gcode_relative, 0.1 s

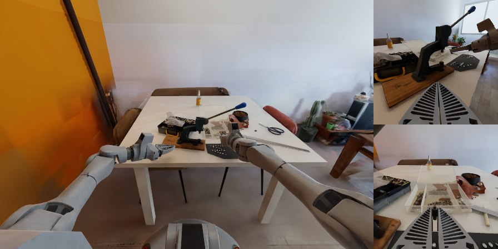R 567 -197 73, 93 7 -37, 7 -100 0, 12. L 450 107 57, 60 -74 -30, -78 -63 1, 0. Base. Camera -241 24 573, 88 1 -47, 1 -100 1

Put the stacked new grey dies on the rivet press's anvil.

T1 G91 G1 X-9.5 Y11.0 Z4.6 A-0.2 B-0.1 C-0.6 S0.0
